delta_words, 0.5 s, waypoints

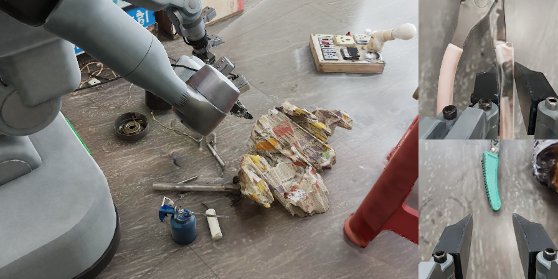R 116 929 1012, 58 76 29, 44 1 -90, 32. L 3 966 1257, 27 96 9, 67 -12 -73, 13. Camera 1008, 0 72 70, 100 1 0

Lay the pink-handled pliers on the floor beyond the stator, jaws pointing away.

R right 8 down 4 away 4 tipaway 0 open 1 L left 3 down 24 away 11 tipaway 1 cw 4 close 13
